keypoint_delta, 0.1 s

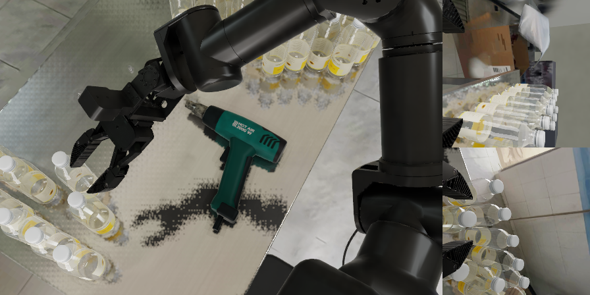R -254 732 248, -66 57 -49, -60 0 80, 57. L -277 878 -65, -75 27 61, 63 -1 78, 105. Camera 1007, 0 92 39, 100 0 0

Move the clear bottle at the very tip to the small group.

R503498502504501496499502503
